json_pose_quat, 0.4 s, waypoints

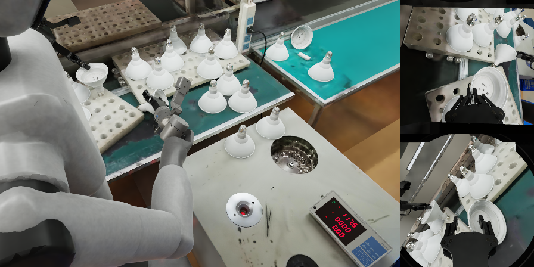R 319 320 164, 11 96 -26, 67 -27 -70, 53. L 149 562 204, 58 -28 -76, 13 -90 43, 6. Camera 114 -396 811, 32 56 -77, 87 -50 0
{"right": {"position": [0.319, 0.320, 0.164], "rotation": [0.549, -0.753, -0.255, -0.257], "gripper": 0.053}, "left": {"position": [0.149, 0.562, 0.204], "rotation": [0.189, 0.930, 0.129, 0.287], "gripper": 0.006}}

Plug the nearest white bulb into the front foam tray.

{"right": {"position": [0.319, 0.329, 0.160], "rotation": [0.549, -0.754, -0.255, -0.254], "gripper": 0.054}, "left": {"position": [0.149, 0.562, 0.176], "rotation": [0.188, 0.930, 0.130, 0.286], "gripper": 0.000}}
